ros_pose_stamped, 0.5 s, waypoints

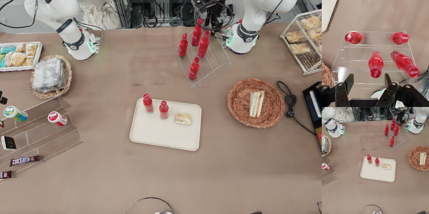R 137 -275 296, 4 3 -100, -95 -31 -5, 62. Camera 806 -494 950, -37 -3 -93, 0 100 -4
pose: {position: {x: 0.1370, y: -0.2747, z: 0.2958}, orientation: {x: -0.809, y: 0.588, z: -0.006, w: 0.024}}
gripper: {position: 0.0622}

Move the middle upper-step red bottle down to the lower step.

pose: {position: {x: 0.1231, y: -0.2775, z: 0.3004}, orientation: {x: -0.806, y: 0.591, z: -0.001, w: -0.001}}
gripper: {position: 0.0619}
